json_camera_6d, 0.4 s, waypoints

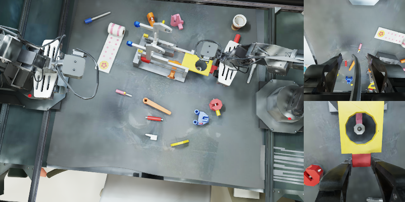R 236 -114 881, -26 9 96, 32 -93 17, 30. L -246 -60 688, 23 21 95, 8 -98 20, 49. Camera 919, 1 -19 -98
{"right": {"position": [0.236, -0.114, 0.881], "rotation": [-0.912, -0.351, -0.211, 0.319, -0.932, 0.173], "gripper": 0.030}, "left": {"position": [-0.246, -0.060, 0.688], "rotation": [-0.970, -0.032, 0.240, 0.081, -0.977, 0.198], "gripper": 0.049}}

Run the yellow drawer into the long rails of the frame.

{"right": {"position": [0.220, -0.120, 0.879], "rotation": [-0.909, -0.351, -0.225, 0.318, -0.933, 0.170], "gripper": 0.000}, "left": {"position": [-0.246, -0.060, 0.687], "rotation": [-0.970, -0.031, 0.240, 0.081, -0.977, 0.199], "gripper": 0.049}}
